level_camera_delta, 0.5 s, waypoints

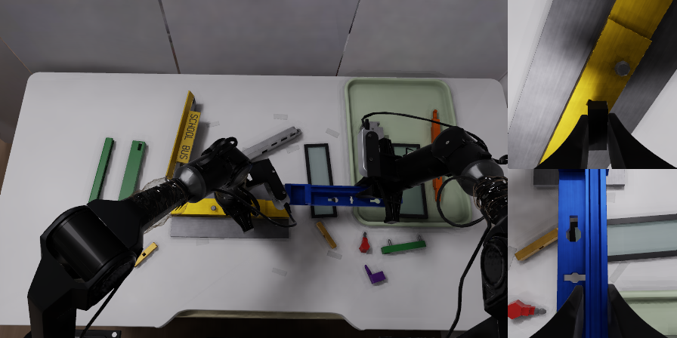R 222 819 283, -49 87 2, 2 -1 100, 14. L -34 861 265, 1 100 0, 42 -1 -91, 12. Camera 929, 1 93 37, 100 -1 0

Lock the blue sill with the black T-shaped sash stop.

R500500500500500500486 L501499500499455500488
